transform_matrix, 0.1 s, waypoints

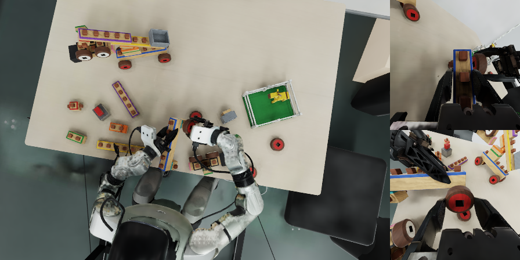R 331 -21 124, 14 82 -56, 98 -2 21, 51. L 308 39 121, 83 -41 -38, -14 -81 56, 31. Camera 268 -50 935, 7 1 -100, 25 -97 0
right matrix: -0.158 0.978 0.140 0.331 0.574 -0.024 0.818 -0.021 0.803 0.209 -0.557 0.124; gripper: 0.051
left matrix: 0.540 -0.139 0.830 0.308 0.416 -0.813 -0.407 0.039 0.732 0.565 -0.382 0.121; gripper: 0.031

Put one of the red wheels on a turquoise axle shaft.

right matrix: -0.155 0.977 0.145 0.332 0.592 -0.025 0.805 -0.018 0.791 0.210 -0.575 0.120; gripper: 0.011
left matrix: 0.542 -0.138 0.829 0.308 0.414 -0.815 -0.406 0.040 0.732 0.563 -0.384 0.121; gripper: 0.000
